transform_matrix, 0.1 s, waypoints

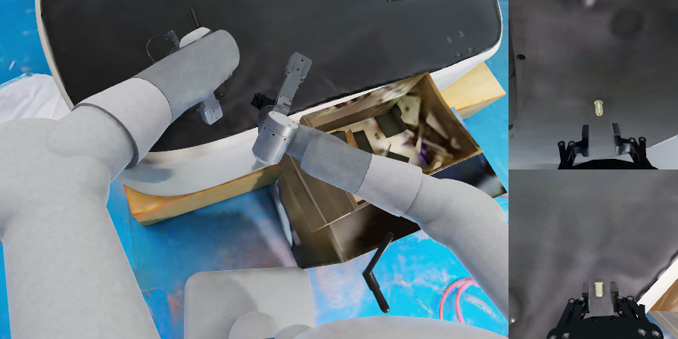R 587 -1 810, 75 -18 -64, -34 -93 -14, 26. L 659 258 849, 56 34 -76, -61 79 -9, 28. Camera 154 193 1486, 33 -19 -92, -8 -98 17
right matrix: 0.568 -0.344 0.748 0.587 -0.321 -0.929 -0.183 -0.001 0.758 -0.136 -0.638 0.810; gripper: 0.026
left matrix: -0.561 -0.612 0.557 0.659 -0.514 0.785 0.344 0.258 -0.648 -0.093 -0.756 0.849; gripper: 0.028

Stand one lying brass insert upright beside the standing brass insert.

right matrix: 0.569 -0.345 0.747 0.589 -0.324 -0.928 -0.181 -0.001 0.756 -0.139 -0.640 0.811
left matrix: -0.554 -0.620 0.556 0.659 -0.526 0.778 0.344 0.258 -0.646 -0.102 -0.757 0.849
